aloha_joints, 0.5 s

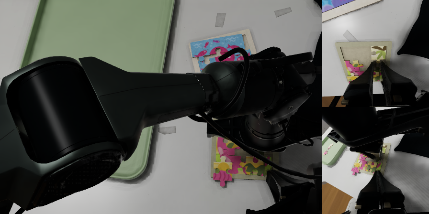R joints 87 126 -13 45 -64 41, 155 -68 15, 66 46 -59, 30 -88 -36, 0. L joints -59 129 -84 1 49 -60, 211 -51 15, -1 0 -100, -1 -100 0, 15. Camera 1 0 709, 36 15 -92, 6 -99 -14
[-1.025, 2.255, -1.471, 0.014, 0.863, -1.039, 0.15, 1.514, 2.194, -0.219, 0.791, -1.115, 0.722, 0.00]

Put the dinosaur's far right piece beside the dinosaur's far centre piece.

[-1.027, 2.273, -1.481, 0.015, 0.874, -1.033, 0.02, 1.504, 2.180, -0.222, 0.786, -1.080, 0.702, 0.00]
